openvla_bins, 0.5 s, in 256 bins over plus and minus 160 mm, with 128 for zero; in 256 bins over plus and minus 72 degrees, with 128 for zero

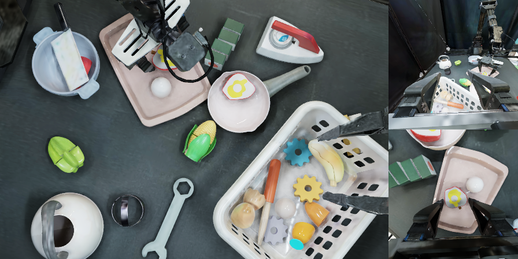R -59 -142 760, 17 30 94, -68 72 -10, 59. L 168 46 504, -100 2 10, 0 -98 22, 62. Camera 756, 0 -15 -99

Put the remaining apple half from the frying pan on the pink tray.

149 136 87 133 134 130 240 128 128 128 128 128 128 253
